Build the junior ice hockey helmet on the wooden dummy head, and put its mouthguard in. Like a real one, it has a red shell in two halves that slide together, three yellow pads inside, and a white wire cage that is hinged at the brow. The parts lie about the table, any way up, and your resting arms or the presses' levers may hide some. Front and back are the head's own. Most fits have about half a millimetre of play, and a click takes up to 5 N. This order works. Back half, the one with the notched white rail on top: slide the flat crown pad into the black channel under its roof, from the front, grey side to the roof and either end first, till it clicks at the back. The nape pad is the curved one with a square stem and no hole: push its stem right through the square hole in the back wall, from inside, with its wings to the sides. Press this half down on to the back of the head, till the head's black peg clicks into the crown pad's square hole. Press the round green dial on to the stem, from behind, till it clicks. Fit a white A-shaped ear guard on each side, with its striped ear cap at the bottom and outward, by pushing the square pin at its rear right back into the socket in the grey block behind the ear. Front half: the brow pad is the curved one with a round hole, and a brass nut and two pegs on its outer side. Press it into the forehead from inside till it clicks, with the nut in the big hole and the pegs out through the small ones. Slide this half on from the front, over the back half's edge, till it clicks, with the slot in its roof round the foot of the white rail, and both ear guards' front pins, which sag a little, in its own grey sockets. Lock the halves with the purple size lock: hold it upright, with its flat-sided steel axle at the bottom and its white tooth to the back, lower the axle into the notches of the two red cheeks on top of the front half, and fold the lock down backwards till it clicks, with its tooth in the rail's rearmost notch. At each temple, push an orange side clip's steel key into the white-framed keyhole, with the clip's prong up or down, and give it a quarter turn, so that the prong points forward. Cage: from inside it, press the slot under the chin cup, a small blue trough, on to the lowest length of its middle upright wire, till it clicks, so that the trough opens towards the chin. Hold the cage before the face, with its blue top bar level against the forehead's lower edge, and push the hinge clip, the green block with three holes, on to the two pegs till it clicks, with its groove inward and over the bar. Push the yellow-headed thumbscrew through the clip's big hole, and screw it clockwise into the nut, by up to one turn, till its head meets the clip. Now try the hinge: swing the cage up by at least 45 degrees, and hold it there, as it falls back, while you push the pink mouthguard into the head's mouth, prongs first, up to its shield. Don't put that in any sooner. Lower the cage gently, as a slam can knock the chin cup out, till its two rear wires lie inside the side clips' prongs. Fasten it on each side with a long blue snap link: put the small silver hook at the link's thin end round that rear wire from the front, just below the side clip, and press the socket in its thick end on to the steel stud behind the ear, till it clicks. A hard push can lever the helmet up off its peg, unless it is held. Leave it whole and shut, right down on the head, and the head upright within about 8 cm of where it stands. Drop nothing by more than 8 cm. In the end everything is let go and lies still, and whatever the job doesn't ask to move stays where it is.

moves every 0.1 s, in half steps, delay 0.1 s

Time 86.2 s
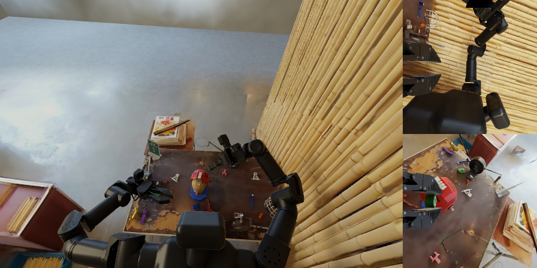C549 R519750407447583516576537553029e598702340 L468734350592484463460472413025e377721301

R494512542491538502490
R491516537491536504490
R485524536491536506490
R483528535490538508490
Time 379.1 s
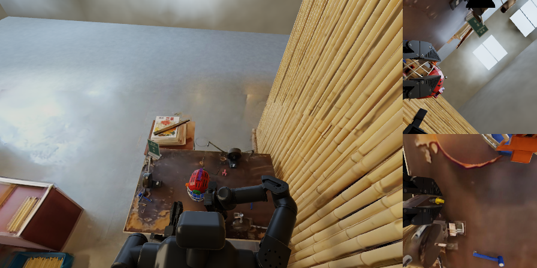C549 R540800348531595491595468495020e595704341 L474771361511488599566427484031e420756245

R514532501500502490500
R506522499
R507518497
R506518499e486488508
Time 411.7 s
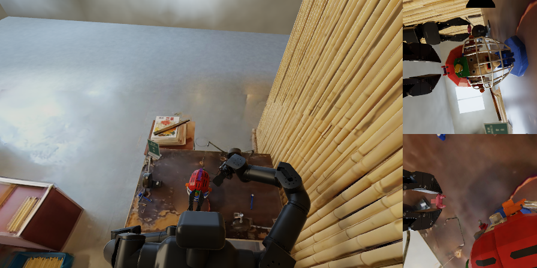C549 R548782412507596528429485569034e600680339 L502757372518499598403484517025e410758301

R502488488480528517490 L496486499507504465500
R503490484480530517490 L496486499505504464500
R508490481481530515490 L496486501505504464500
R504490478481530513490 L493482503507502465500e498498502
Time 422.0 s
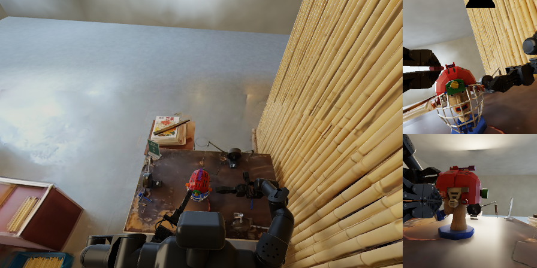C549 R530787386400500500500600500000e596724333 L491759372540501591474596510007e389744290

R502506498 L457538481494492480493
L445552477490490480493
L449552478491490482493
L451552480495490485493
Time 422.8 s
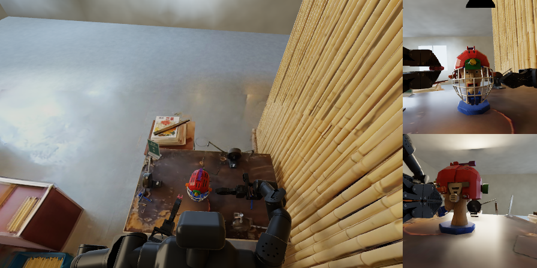C549 R530789386400500500500600500000e594726333 L475775365530499595495600502007e385740280

L483534493499496496493
L487526495
L491520496498498498493
L493516497
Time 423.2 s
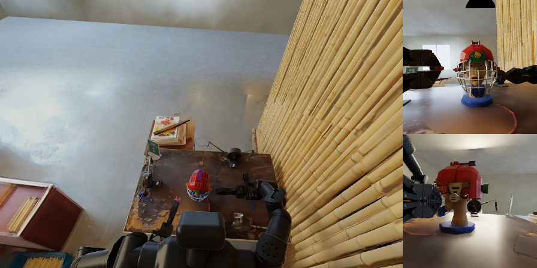C549 R530789386400500500500600500000e594726333 L471781364527499596498600502007e385741278

L494514497498498498493
L493514497
L494514497498498498493
L494514497
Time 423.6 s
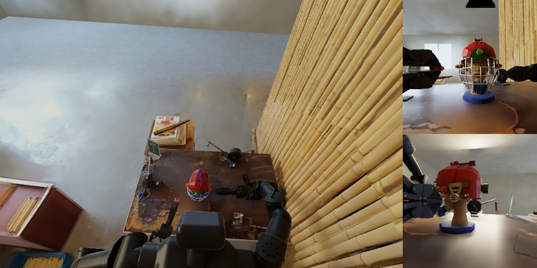C549 R530789386400500500500600500000e594726333 L470783363526499597499600501007e385741278

L496510497
L498506498
hold
hold
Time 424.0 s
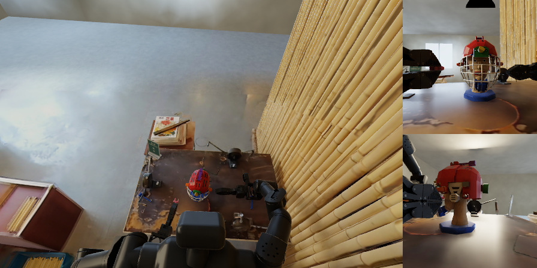C549 R530789386400500500500600500000e594726333 L469785363526499597499600501007e385741277

hold
R469500500
R439500498
R443492499
R457492500
R459496502
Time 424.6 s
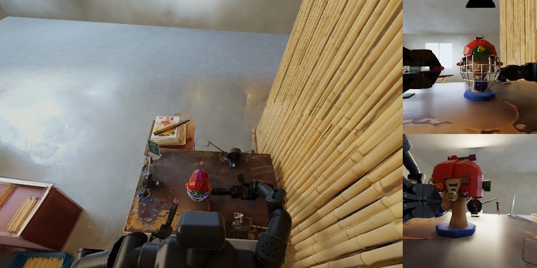C549 R521790386400501500501600500000e594726333 L469785363526500597500600501007e385741277

R463494501
R473494501
R483498491500498502500
R488500477500496502500
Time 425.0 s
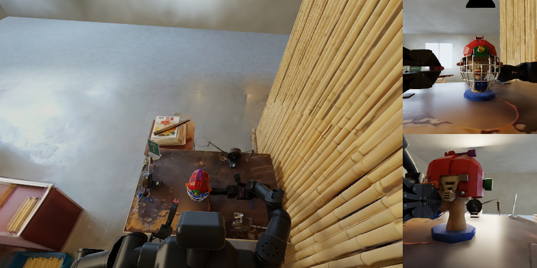C549 R516789385400500500500600500000e594726333 L469785363526500597500600501007e385741277

R494504476500496502500
R498502481502496502500
R494504478502494500500
R495508475500494500500
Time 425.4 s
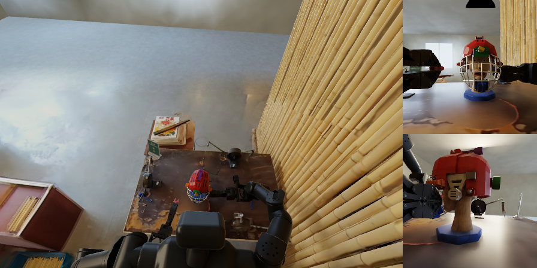C549 R514790381400500497500600500000e595727332 L469785363526500597500600501007e385741277

R495508473498492500500
R495506473500492500500
R493502474500492502500e506508491
R493500474500494502500e508508489
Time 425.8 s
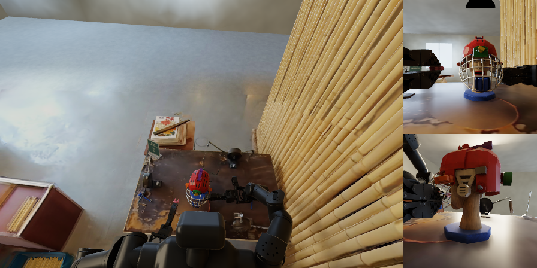C549 R513792375400500492500600500000e595727331 L469785363526500597500600501007e385741277

R492494478500496502500
R494492476500494500500
R494490478500492500500
R494490478500492500500
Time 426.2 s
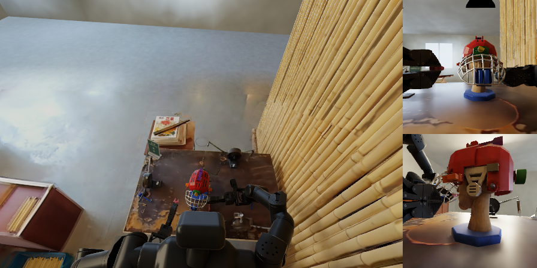C549 R512792370401500487500600500000e597727330 L469785363526500597500600501007e385741277

R494488476500494502500
R496488477500494502500
R496486479502492500500
R496484481502492500500
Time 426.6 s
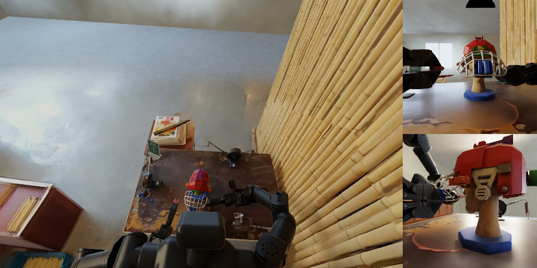C549 R511790366401499483499600499000e599726329 L469785363526500597500600501007e385741277

R497480483500492500500
R497482483500494500500
R495480485500494500500
R495478483500494502500
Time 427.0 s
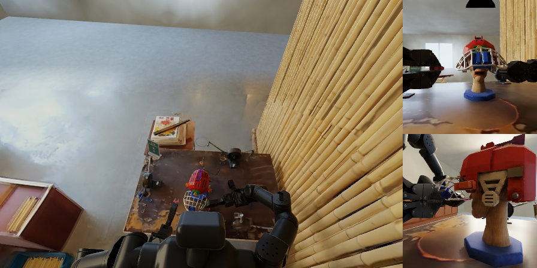C549 R511787362402500478500600500000e601724329 L469785363526500597500600501007e385741277

R496476489
R498480491
R497482495
R496484497
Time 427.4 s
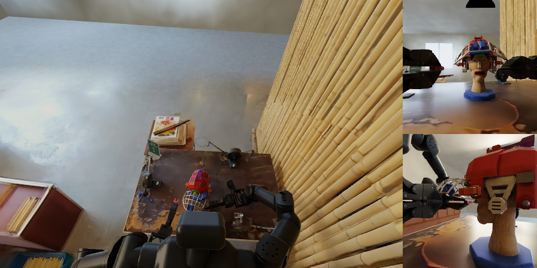C549 R510784359403500476500600499000e603723328 L469785363526500597500600501007e385741277

R498488502
R499492504
R499494506
R499494506
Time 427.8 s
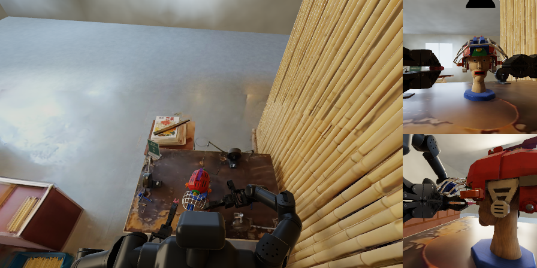C549 R510784358403500476500600499000e604722328 L469785363526500597500600501007e385741277

R497494504
R498494502
R498496502
hold
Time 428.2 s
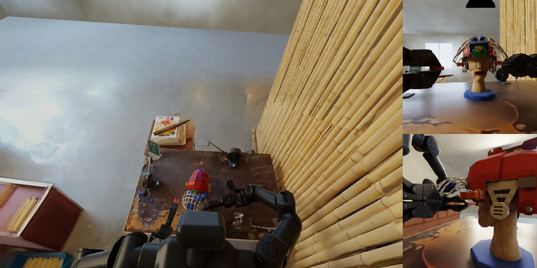C549 R510783358403499476499600499000e604722328 L469785363526500597500600501007e385741277

hold
hold
L515504497
L528510493
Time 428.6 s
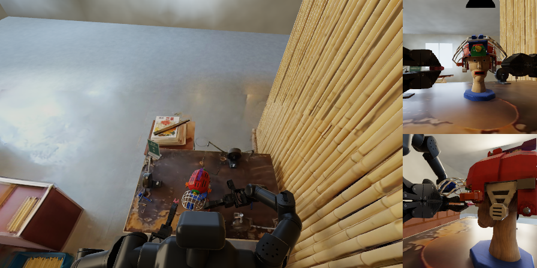C549 R510783358403499476499600500000e604722328 L469785363526499597500600501007e386742277

L549514491
L561516491500502500493
L570514497
L569514503500502502493
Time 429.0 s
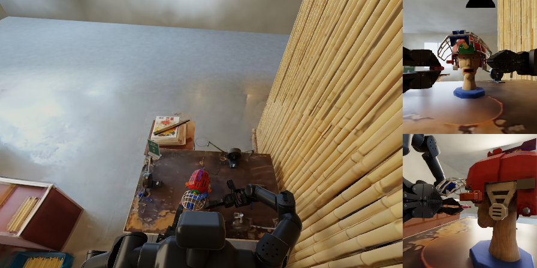C549 R510783358403499476499600500000e604722328 L480788361526500597500600500007e393749276

L544506504
L539504510
L546504517
L538500514
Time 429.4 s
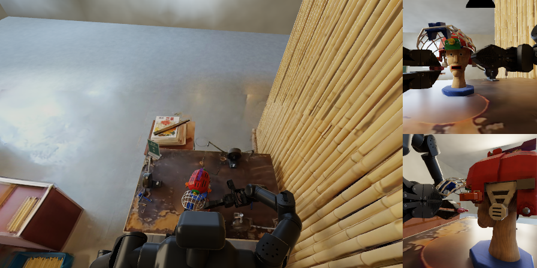C549 R510783358403499476499600500000e604722328 L490790363527500596499600500007e401756278

L525500517
L524500523
L524496523
L514498521
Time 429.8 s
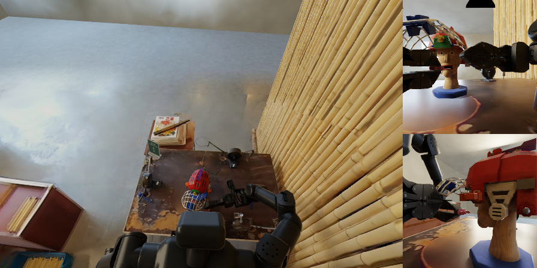C549 R510783358403499476499600500000e604722328 L496790366527500596499600500007e407759281

L509498518e506504503
L507498518
L505498515
L504500509
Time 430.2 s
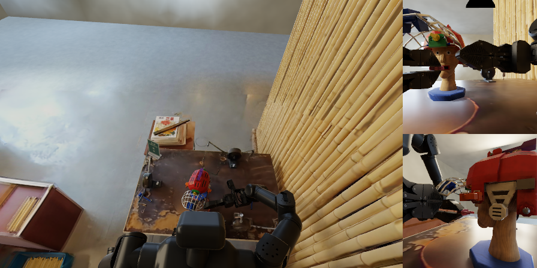C549 R510783358403499476499600500000e604722328 L498790370527500596499600500007e409760282

L504498511
L504500513
L503498517
L500498510
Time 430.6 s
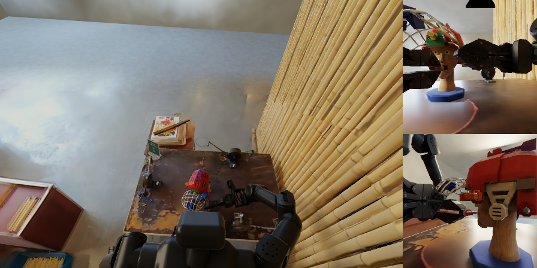C549 R510783358403499476499600500000e604722328 L499790372527500596499600500007e410761283

L499498506
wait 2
L500498502
L502498502500502502493
L501498504
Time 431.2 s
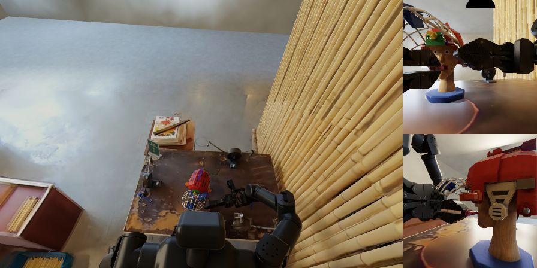C549 R510783358403499476499600500000e604722328 L499790373527500596499600500007e410761284

L501496504
L503498505
L503500507
L503500507
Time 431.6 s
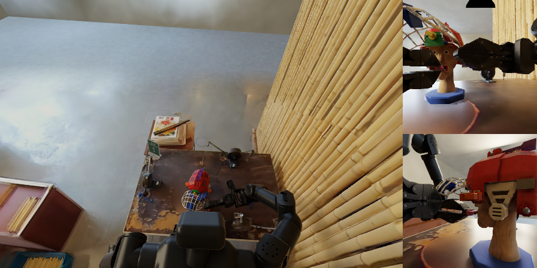C549 R510783358403499476499600500000e604722328 L499789373528500596499600500007e409761285

L501500506
L502500509
L502502511
L504500513
